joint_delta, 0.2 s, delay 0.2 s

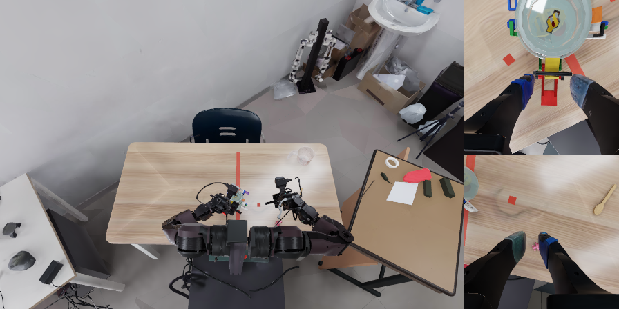R joints 15 68 -36 124 64 -30 -52, 259 -187 185, 41 10 -91, 25 -97 1, 12. L joints -29 -30 58 106 -34 26 71, 249 43 117, 30 -19 -93, -52 -86 1, 38. Camera -195 22 1337, 51 1 -86, 2 -100 0

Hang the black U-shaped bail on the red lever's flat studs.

L512512491488514496490462
